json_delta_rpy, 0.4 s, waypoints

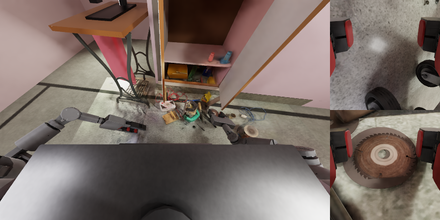R 684 -566 28, 80 -21 -56, -26 -96 -1, 106. L 426 223 158, 6 -69 -73, -6 -73 68, 106. Base. Camera 139 1 931, 54 0 -84, 0 -100 0

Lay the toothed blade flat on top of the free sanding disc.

{"right": {"position": {"x": -4.3, "y": 3.7, "z": 2.9}, "rotation": {"roll": -0.1, "pitch": 0.6, "yaw": 0.5}}, "left": {"rotation": {"roll": -0.1, "pitch": -0.1, "yaw": 0.0}}, "base": {"forward": -0.1, "left": -0.1, "turn_left": 0.0}}
